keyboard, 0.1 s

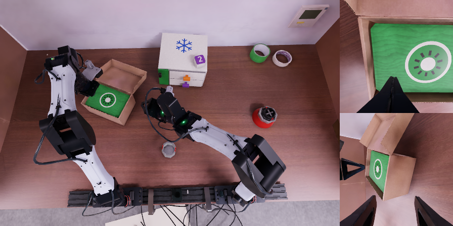R -93 746 315, -68 55 48, 60 80 -7, 49. L -337 766 388, 6 99 9, 93 -2 -36, 0. Camera 894, 0 93 36, 100 0 0

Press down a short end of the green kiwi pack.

R> a5 w1 k1 j1 x1 L> f2 w1
